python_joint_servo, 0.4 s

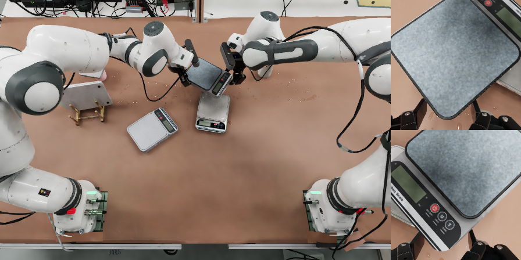R joints 0 37 35 -105 -4 140 -74, 540 -128 89, -9 29 -95, 96 27 -1, 65. L joints -16 31 -24 -110 6 151 31, 525 75 109, 9 -27 -96, -95 -30 0, 65. Camera -90 33 1036, 36 0 -93, 0 -100 0
right.servo_j([-0.002, 0.653, 0.608, -1.826, -0.077, 2.448, -1.289])
right.gripper.move(0.065)
left.servo_j([-0.285, 0.535, -0.424, -1.920, 0.103, 2.642, 0.543])
left.gripper.move(0.065)

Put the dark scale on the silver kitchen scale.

right.servo_j([-0.082, 0.585, 0.717, -1.932, -0.019, 2.458, -1.415])
left.servo_j([-0.439, 0.462, -0.388, -2.012, 0.101, 2.764, 0.312])
